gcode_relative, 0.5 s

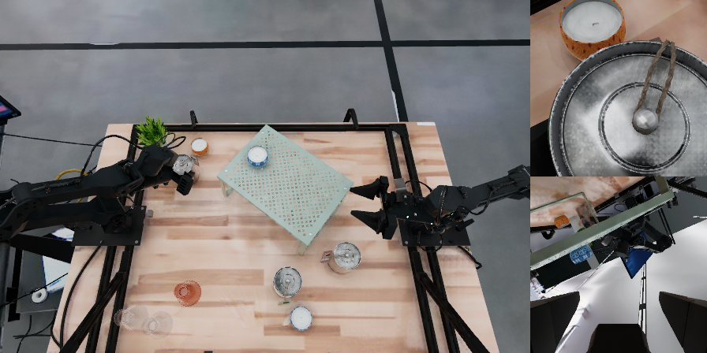R 9 -213 216, 18 98 -5, -88 18 44, 80. L 176 281 70, 56 -40 -72, -59 -81 -1, 75. Camera -255 10 934, 42 1 -91, 0 -100 0

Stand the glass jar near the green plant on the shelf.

T2 G91 G1 X-7.6 Y-25.4 Z71.9 A0.2 B-0.7 C-0.4 S33.2
